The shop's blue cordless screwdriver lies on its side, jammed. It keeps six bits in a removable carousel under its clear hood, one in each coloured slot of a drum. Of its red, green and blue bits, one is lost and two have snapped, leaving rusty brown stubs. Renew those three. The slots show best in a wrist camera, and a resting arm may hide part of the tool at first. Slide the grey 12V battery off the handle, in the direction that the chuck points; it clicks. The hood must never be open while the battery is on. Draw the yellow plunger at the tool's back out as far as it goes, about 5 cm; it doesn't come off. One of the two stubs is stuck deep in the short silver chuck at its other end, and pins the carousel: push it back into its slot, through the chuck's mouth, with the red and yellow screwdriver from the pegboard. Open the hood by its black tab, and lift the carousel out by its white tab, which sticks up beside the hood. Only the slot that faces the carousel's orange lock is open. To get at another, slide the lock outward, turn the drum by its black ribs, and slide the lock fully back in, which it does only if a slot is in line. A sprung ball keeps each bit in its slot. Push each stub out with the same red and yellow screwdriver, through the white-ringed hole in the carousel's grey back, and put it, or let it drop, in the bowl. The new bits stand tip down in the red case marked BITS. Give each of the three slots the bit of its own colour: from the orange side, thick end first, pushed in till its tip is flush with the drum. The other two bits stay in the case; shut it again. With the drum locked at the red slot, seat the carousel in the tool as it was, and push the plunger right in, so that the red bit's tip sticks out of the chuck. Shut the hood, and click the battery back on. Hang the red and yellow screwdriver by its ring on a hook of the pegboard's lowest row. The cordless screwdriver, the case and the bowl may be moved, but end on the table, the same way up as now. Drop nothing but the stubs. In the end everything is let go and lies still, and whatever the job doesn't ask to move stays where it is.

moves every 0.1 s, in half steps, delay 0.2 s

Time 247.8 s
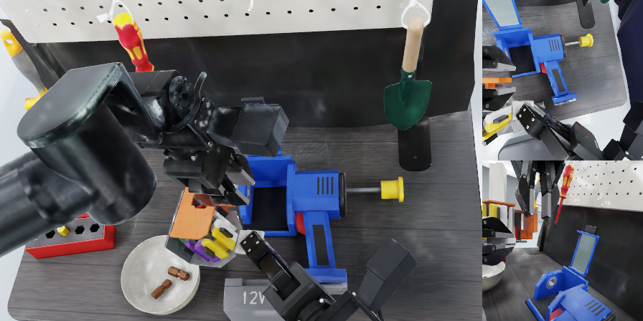C557 R474673324440518578527596499007e557615231 L472663336527596498476505403022e395605283

L493504475e482500500
L496502482e488496501
L499500494
L494474501
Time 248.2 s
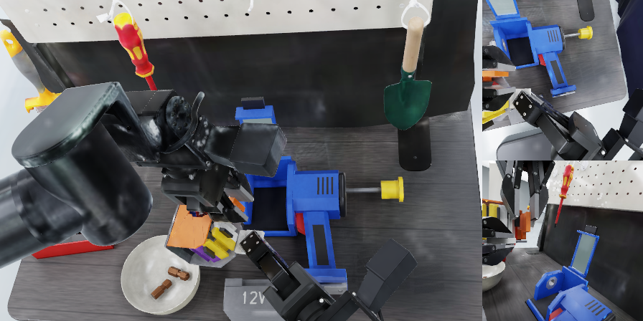C557 R473673324440518578527596499007e557615231 L471664331527596499476505403022e392605282

L488448503
R504502502 L486432505
L484428506
L490456505
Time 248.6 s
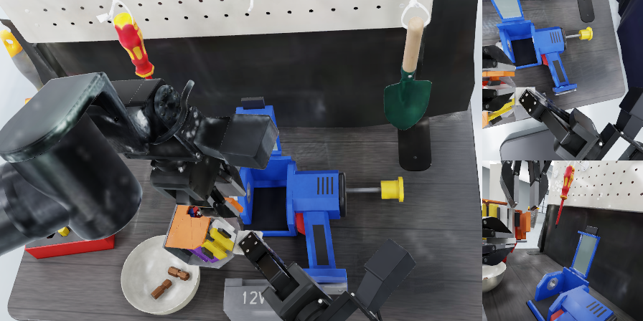C557 R474673324440518578527596499007e557615231 L469656331527596498476504403022e390603284

L498484504
hold
hold
R501496506499498490494 L471500509500496502528
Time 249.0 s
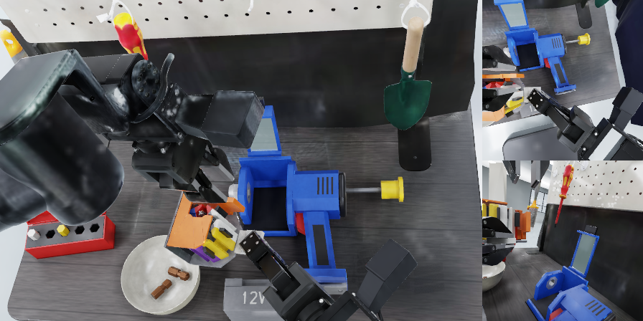C557 R474673324440518578527596499007e557615231 L468650332527596498476505403022e387600285

R501494512498498480494 L443500518498492502528
R502486516498498478494 L430502523498490502518
R499490508499498488494 L459502512
R499490508499496488494 L459504512500496502500
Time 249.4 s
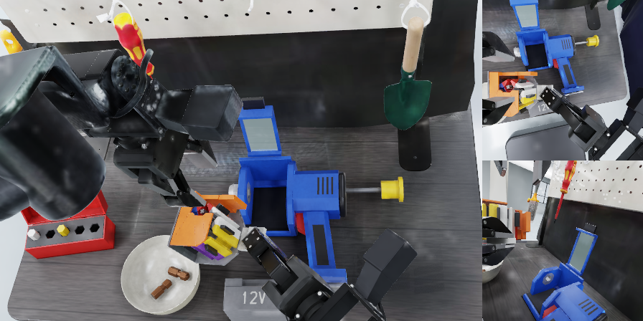C557 R475673326442527577538592496007e558613232 L459650335526597499480504402049e382600284

R501492510496496478494 L445504515500494502500
R501486514498496476494 L428506523498490502500
R499488508501498488494 L459504512
R499490508499498488494 L461514512498494500500
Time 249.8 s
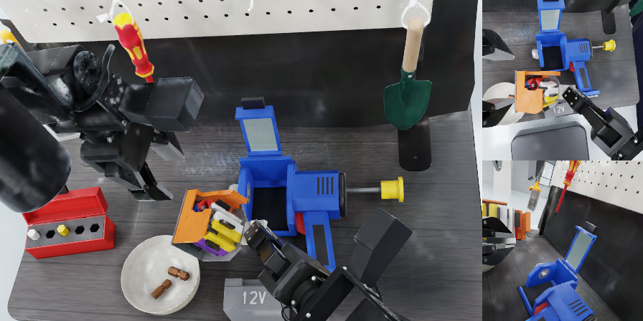C557 R475671328445537575551586495007e560611235 L448651338525597500485504401049e376599283

R501494510496498480494 L449524515498494502500
R502486516498496478494 L432530523500492502500
R499488510499496486494 L459518512
R501490512499498486494 L459522510498494502500
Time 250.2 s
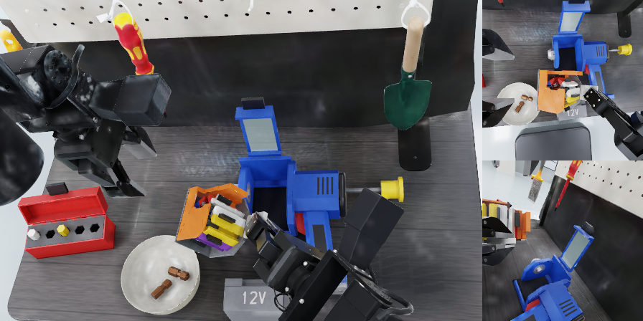C557 R476670330449545574561579494007e561608238 L438655342524597500488503401049e371599281

R501494514498498480494 L453532515498494502500
R500488516498496478494 L438540520498492502500
R497488510499496488494 L461524512498494502500
R497490512501498486494 L461524512500494502500
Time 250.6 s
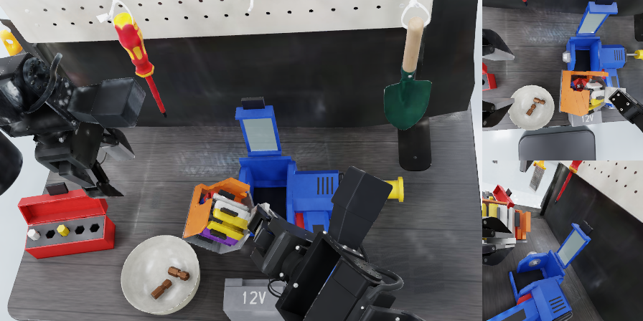C557 R477669332455554571572569493007e561606241 L428661345523597500492502400049e367600279

R502494516498498478494e491498515 L451532517500494500500
R498490520498496478494 L435540516498490502500
R500488518499500488494 L461524510498494502500
R504490520499500488494 L465524510498496502500
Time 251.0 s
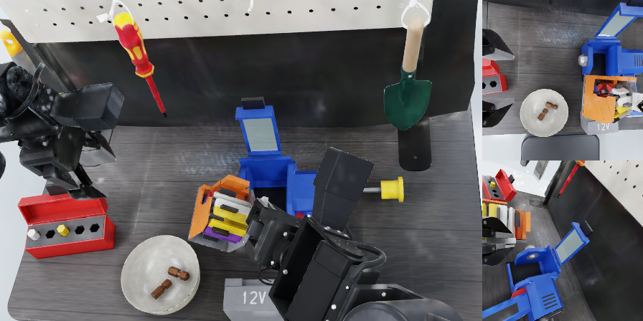C557 R477669335461561569580559493007e560605244 L419666348521598501497502400049e364601277

R504494520498498480494 L451532517500494502500
R503492526498496476494 L437538518498492502500
R500494516499498486494 L461524510
R502494518499500486494 L461524512500494500500
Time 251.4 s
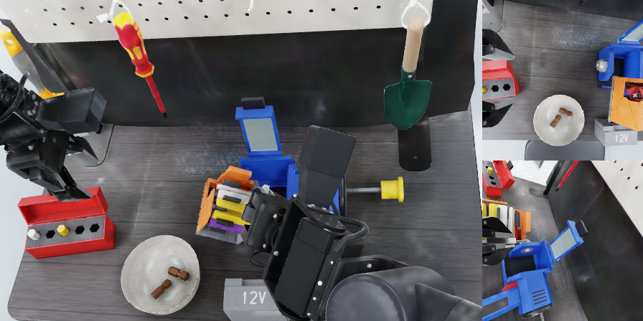C557 R478668338469567567588548493007e558603249 L410672350520598501501501400049e363601276

R506500521496498480494 L451532517500494500500
R503494528498496478494 L437540516498490502500
R504494520501500486494 L461524510498494502500
R502496520499500486494 L465524510498496502500
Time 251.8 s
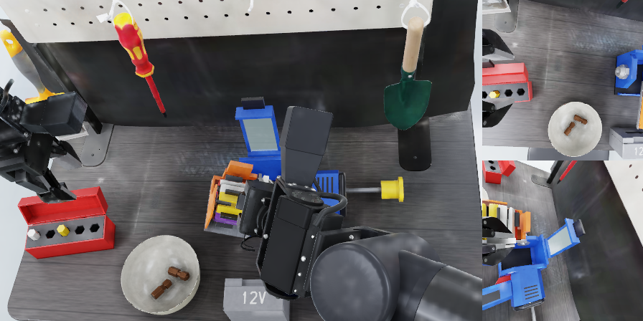C557 R479667342477572565593536493007e556601254 L400678354519598502505501400049e362601275

R506502521496498480494 L459530516500496502500
R505496528498498480494 L451530515500492502500
R504496522498500484494 L463522512
R505498526498498480494 L483510508
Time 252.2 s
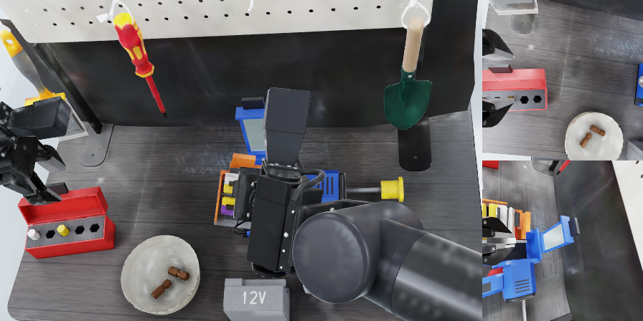C557 R480667345485576564597524494007e552599259 L391684356518598502509500400049e363601276

R507500529495498474494 L498502504
R507496529498498476494 L506500503
R504496518499498488494 L504500502
R505502514499500494494
